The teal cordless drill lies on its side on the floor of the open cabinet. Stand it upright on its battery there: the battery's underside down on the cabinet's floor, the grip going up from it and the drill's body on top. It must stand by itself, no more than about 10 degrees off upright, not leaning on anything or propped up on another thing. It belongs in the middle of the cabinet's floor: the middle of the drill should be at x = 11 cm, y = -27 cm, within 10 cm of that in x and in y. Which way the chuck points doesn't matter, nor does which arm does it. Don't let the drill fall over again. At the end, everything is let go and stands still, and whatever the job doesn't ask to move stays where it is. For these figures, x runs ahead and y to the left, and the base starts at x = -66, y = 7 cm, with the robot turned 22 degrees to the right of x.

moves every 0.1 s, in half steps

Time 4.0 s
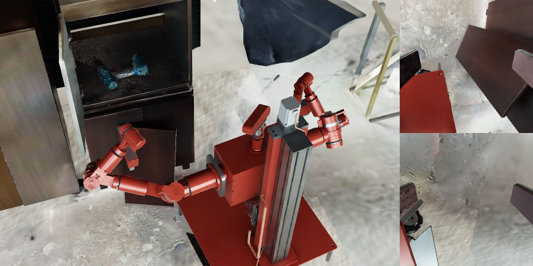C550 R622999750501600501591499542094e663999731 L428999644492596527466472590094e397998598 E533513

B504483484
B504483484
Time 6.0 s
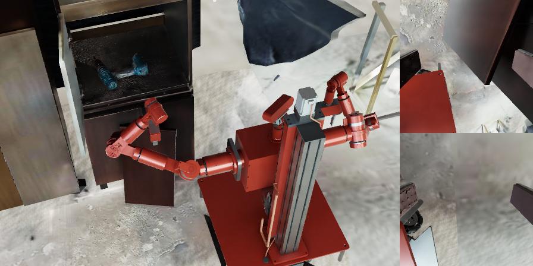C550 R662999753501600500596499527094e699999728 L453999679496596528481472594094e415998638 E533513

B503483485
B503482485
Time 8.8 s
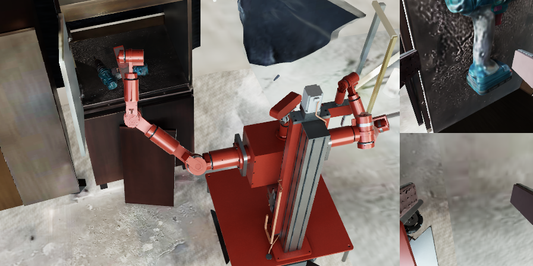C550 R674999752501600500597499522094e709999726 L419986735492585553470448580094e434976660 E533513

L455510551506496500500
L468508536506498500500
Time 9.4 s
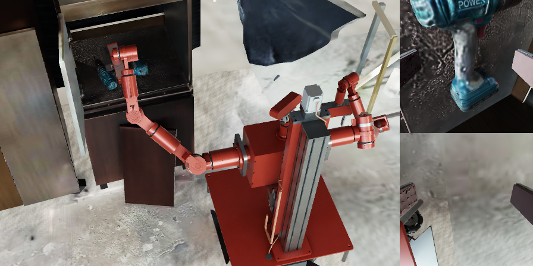C550 R674999752501600500597499522094e709999726 L412988742491583555468445578094e436976663 E533513

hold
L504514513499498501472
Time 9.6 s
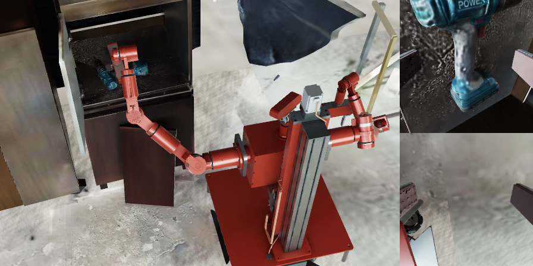C550 R674999752501600500597499522094e709999726 L412988743491583555468445578086e436976663 E533513

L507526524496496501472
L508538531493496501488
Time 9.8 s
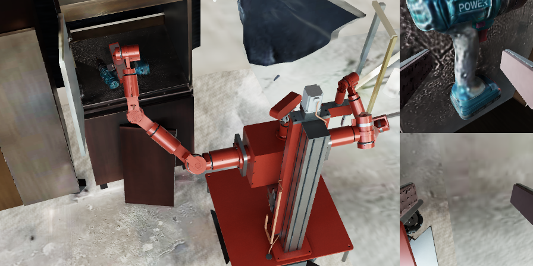C550 R674999752501600500597499522094e709999726 L413991745490584553468447578069e436977665 E533513

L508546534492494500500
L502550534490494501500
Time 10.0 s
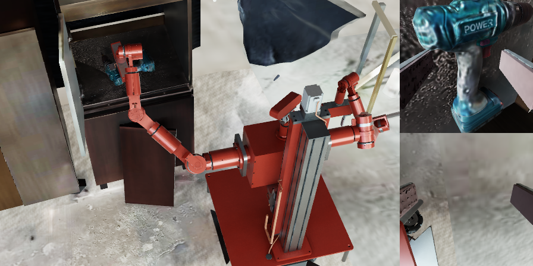C550 R674999752501600500597499522094e709999726 L413994748488585552467447578067e438978668 E533513

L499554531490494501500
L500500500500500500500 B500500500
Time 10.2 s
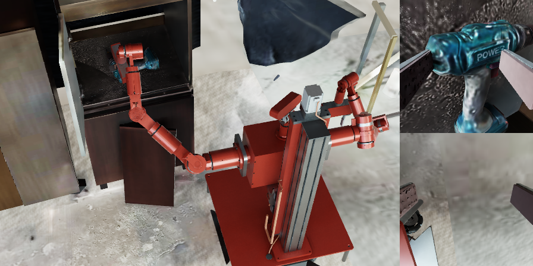C550 R674999752501600500597499523094e709999726 L413998750487586549466450579067e438979669 E533513

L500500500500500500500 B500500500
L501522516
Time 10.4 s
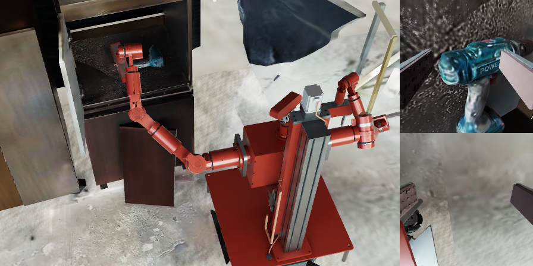C550 R674999752501600500597499523094e709999726 L413998750487586549465450579067e438979669 E533513

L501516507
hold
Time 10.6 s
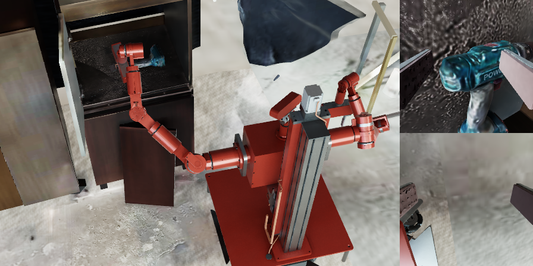C550 R674999752501600500597499522094e710999726 L413999751487587548465451580067e438979670 E533513

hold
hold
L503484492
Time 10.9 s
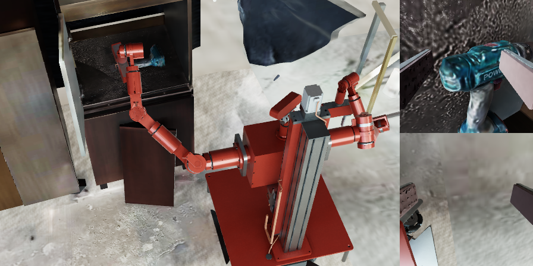C550 R674999752501600500597499522094e710999726 L413999751487587548465450579067e438979670 E533513

L506468483
L517448478504502499500
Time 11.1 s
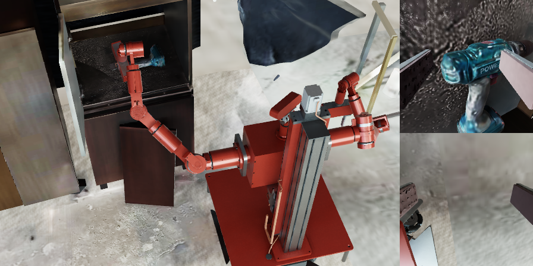C550 R674999752501600500597499522094e710999726 L414994749487586549465450579067e440976669 E533513

L526434475506504500500
L543448495506504500500
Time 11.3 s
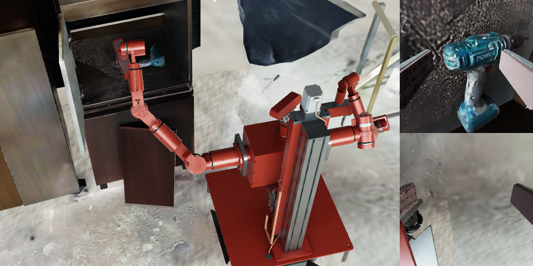C550 R674999752501600500597499522094e710999726 L418987747488585551466448578067e441973669 E533513

L559466515507504499500
L553494524506504497500
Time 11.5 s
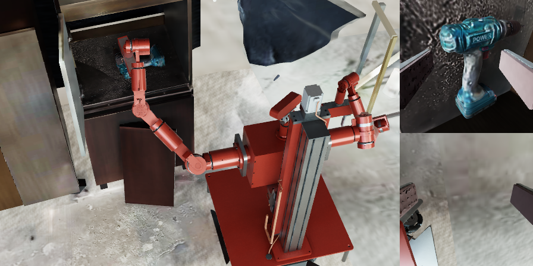C550 R674999752501600500597499522094e709999726 L424985749489584553467446578067e442972669 E533513

L542514526504504499500
L526518519
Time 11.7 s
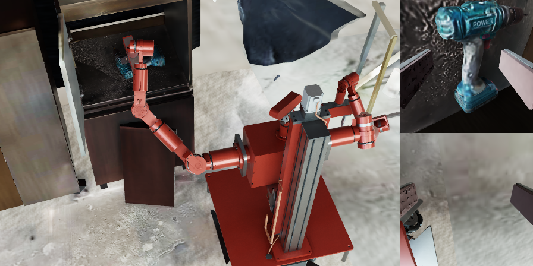C550 R674999752501600500597499522094e709999726 L428986752490583554468446577067e441974669 E533513

L515514510
L507506504
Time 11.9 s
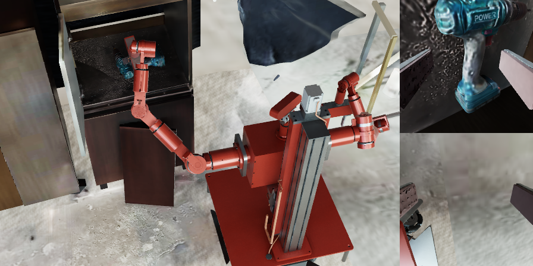C550 R674999752501600500597499522094e709999726 L429987752490583554468445577067e441975670 E533513

hold
hold
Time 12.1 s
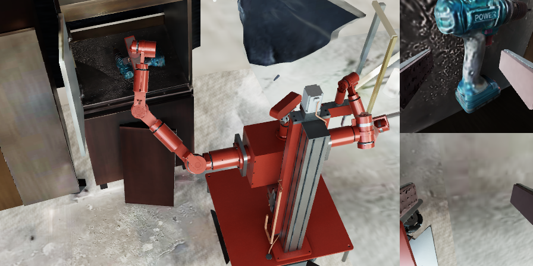C550 R674999752501600500597499522094e710999726 L430987753490583554468445577067e441975670 E533513

hold
B504500495
B508500490
B512500486
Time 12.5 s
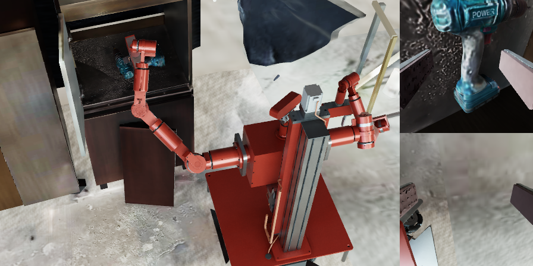C550 R675999752501600500598499522094e710999726 L430987755490583555468445578067e441975672 E533513

B514500484
B511500488
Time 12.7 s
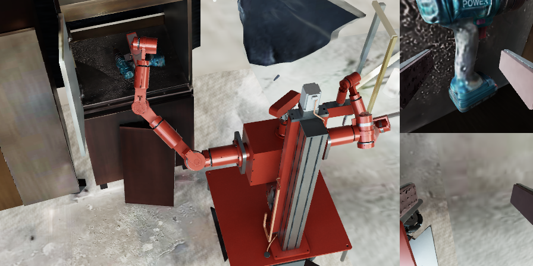C550 R676999753501600500598499520094e711999725 L432987759491583555470445578067e441975676 E533513

B507500493
hold
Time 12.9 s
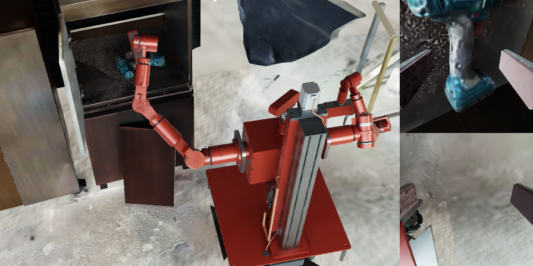C550 R677999753501600500598499519094e711999725 L433987762492583555470445578067e441975678 E533513

hold
hold
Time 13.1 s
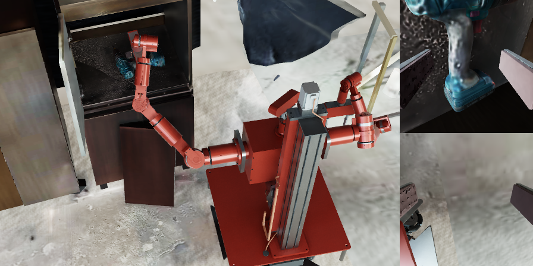C550 R677999753501600500598499519094e711999725 L433987762492583555471445578067e441975679 E533513

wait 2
L500522511497500500500
L502542521494500503500
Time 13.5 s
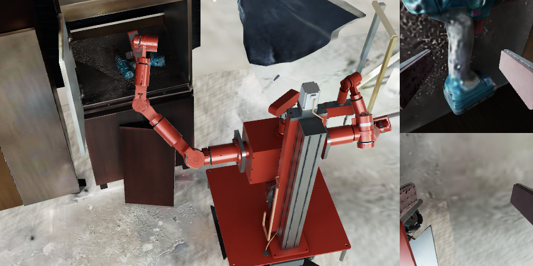C550 R677999753501600500598499519094e711999725 L433990763492584554471446579067e441976680 E533513

L500558528490500504500
L498568534487498502500
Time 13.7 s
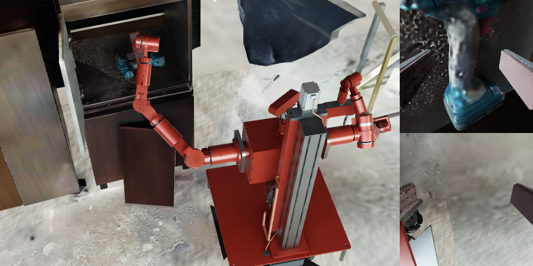C550 R677999753501600500598499519094e711999725 L433997767491586550471449581067e441979682 E533513

L496558530492498500500
L496544524
